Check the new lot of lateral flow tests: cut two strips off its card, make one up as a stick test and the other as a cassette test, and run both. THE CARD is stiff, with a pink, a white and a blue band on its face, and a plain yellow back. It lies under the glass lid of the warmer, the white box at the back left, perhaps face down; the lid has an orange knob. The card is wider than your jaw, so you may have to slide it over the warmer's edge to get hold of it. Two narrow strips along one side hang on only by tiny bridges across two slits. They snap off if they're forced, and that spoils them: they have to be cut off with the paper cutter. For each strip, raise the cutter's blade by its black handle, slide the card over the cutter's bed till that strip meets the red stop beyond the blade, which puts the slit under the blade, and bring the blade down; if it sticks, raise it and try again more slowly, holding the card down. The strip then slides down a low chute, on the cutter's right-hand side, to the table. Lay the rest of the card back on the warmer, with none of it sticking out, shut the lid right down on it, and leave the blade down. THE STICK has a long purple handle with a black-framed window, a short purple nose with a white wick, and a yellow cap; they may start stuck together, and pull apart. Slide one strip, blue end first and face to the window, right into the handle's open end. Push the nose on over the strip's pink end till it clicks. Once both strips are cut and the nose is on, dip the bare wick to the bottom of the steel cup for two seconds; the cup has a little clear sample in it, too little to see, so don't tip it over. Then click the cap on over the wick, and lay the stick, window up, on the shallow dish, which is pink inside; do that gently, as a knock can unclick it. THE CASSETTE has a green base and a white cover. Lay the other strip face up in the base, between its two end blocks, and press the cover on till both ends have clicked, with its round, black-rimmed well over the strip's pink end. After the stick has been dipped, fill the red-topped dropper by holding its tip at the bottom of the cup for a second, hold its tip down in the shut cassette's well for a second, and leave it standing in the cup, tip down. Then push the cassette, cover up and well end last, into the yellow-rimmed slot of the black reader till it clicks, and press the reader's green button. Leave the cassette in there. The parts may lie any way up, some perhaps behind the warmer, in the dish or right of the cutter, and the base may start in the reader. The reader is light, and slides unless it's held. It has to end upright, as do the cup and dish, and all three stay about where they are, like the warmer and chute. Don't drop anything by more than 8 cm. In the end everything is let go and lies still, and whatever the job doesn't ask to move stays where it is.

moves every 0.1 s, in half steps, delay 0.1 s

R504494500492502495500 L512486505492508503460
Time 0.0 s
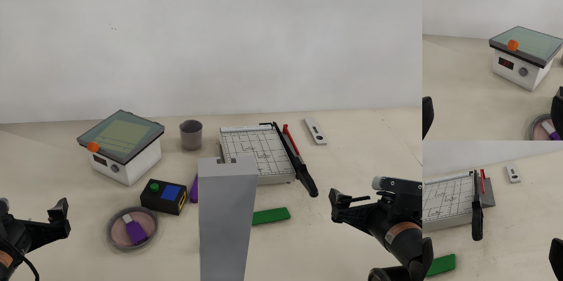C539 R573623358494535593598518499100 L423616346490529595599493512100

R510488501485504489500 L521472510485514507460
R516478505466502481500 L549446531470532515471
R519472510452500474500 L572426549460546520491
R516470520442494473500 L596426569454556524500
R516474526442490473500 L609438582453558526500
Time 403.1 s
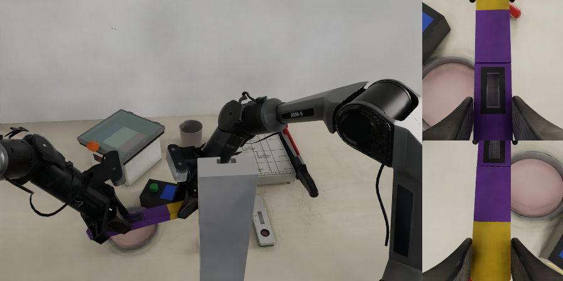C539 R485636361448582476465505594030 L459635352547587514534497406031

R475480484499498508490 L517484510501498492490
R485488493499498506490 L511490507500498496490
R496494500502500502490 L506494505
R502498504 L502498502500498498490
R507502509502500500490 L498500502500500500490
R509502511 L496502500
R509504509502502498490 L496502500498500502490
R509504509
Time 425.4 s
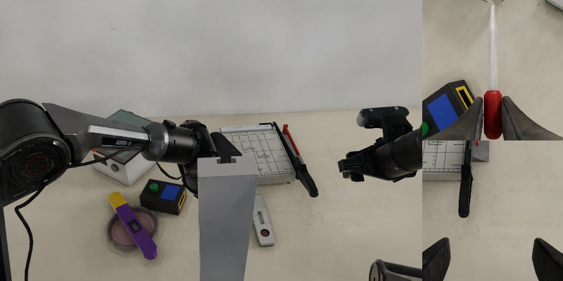C539 R577614367494581558600500510070 L496638379498590543561535429015

L468446608513556561490
L468446608515556562490
L468444608514556564490
L468444608514554564490
L468442608514554564490
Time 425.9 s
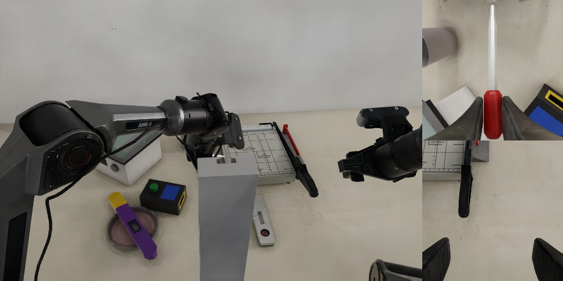C539 R577614367494581558600500510070 L491628402481581556504557418015

L468442608515554562490
L468440610515554562490
L468440610515554562490
L472438610515554562490
L474438608515554562490
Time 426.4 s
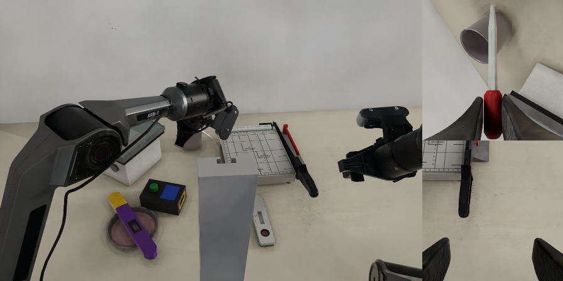C539 R577614367494581558600500510070 L485618423474566570450553432015

L480438611515556562490
L480436609515556560490
L480436609515558560490
L487454573512540541490
L494470540508522523490
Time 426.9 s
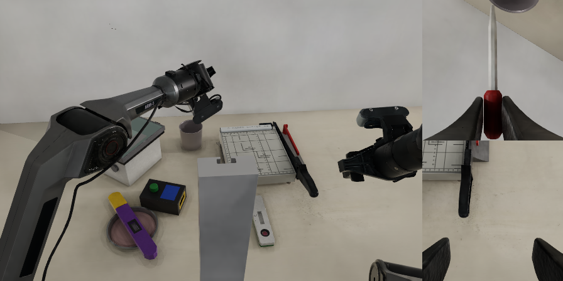C539 R577614367494581558600500510070 L482609442480554582415532458015

L501514516505506507490
L507552509
L507588507
L508610505
L506604505
